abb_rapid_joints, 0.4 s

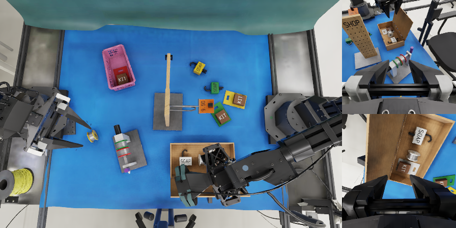R joints 29 3 15 5 69 9, -190 -151 151, -8 -1 -100, 95 31 -8, 48. L joints -19 -57 62 -4 16 3, -94 213 248, -31 -84 -44, -94 35 1, 43. Camera -132 -15 771, 19 0 -98, 2 -100 1
T_ROB_R: MoveAbsJ [29.1,2.8,14.7,5.3,68.9,9.0], vmax, fine, tool0;
T_ROB_R: g_MoveTo 48.1;
T_ROB_L: MoveAbsJ [-18.9,-56.8,62.3,-3.9,15.6,3.5], vmax, fine, tool0;
T_ROB_L: g_MoveTo 42.7;

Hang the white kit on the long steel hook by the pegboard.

T_ROB_R: MoveAbsJ [25.7,2.2,23.0,8.6,60.3,23.4], vmax, fine, tool0;
T_ROB_R: g_MoveTo 48.3;
T_ROB_L: g_MoveTo 42.6;
